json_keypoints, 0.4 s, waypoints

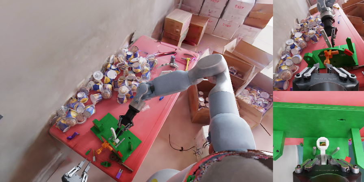R 415 -128 84, 5 88 -47, -100 6 0, 12. L 411 49 198, 29 -81 -51, -90 -6 -43, 19. Camera 149 61 906, 34 -50 -80, -82 -57 0
{"right": {"points": [408.8, -234.3, 140.8, 430.9, -129.4, 84.4, 398.4, -127.6, 84.4]}, "left": {"points": [376.0, 146.0, 258.4, 393.9, 47.7, 189.3, 428.7, 49.9, 205.8]}}

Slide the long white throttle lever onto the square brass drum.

{"right": {"points": [394.0, -242.9, 125.6, 415.8, -138.1, 70.4, 396.0, -135.8, 70.4]}, "left": {"points": [375.6, 145.9, 258.2, 393.1, 47.5, 189.0, 428.5, 49.9, 205.8]}}
